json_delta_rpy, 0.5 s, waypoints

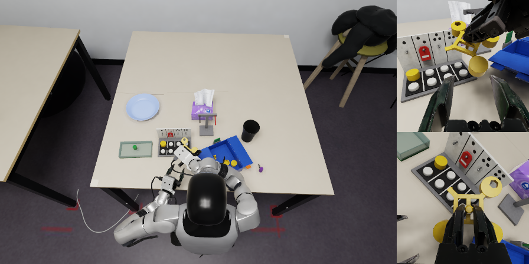R 309 98 126, 74 38 -55, 64 -67 39, 9. L 238 123 93, 93 -35 -6, -35 -93 -3, 43. Camera -117 40 1077, 48 0 -87, 2 -100 1

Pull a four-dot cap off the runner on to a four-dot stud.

{"right": {"position": {"x": -0.3, "y": 0.6, "z": -0.3}, "rotation": {"roll": 0.2, "pitch": 0.2, "yaw": -0.1}, "grip": 0.00}, "left": {"position": {"x": 7.4, "y": -14.1, "z": -6.0}, "rotation": {"roll": -0.5, "pitch": -2.5, "yaw": 2.9}, "grip": 0.54}}
